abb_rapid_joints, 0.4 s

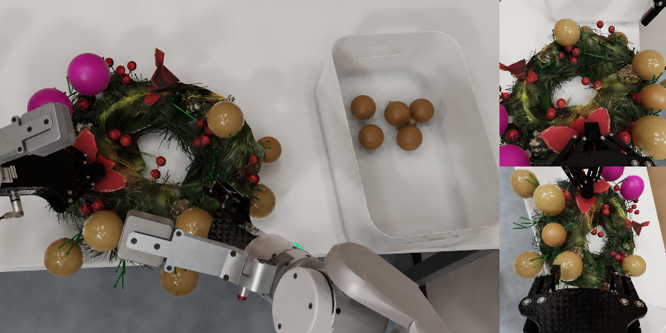R joints 60 44 -72 -105 18 53 23, 505 -89 146, 54 29 -79, 84 -25 48, 58. L joints -54 16 46 -39 -15 4 -60, 584 33 91, 22 -79 -57, -97 -25 -3, 1. Camera 294 -4 855, 36 -18 -92, -7 -98 17
T_ROB_R: MoveAbsJ [59.8,43.8,-72.0,-104.7,17.8,52.7,23.3], vmax, fine, tool0;
T_ROB_R: g_MoveTo 57.8;
T_ROB_L: MoveAbsJ [-53.6,16.2,45.7,-38.6,-14.6,3.9,-59.7], vmax, fine, tool0;
T_ROB_L: g_MoveTo 0.7;

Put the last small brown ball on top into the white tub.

T_ROB_R: MoveAbsJ [62.5,37.1,-79.8,-100.5,13.1,49.2,26.7], vmax, fine, tool0;
T_ROB_R: g_MoveTo 59.0;
T_ROB_L: MoveAbsJ [-52.6,16.8,46.7,-38.3,-13.7,4.9,-59.4], vmax, fine, tool0;
T_ROB_L: g_MoveTo 1.2;
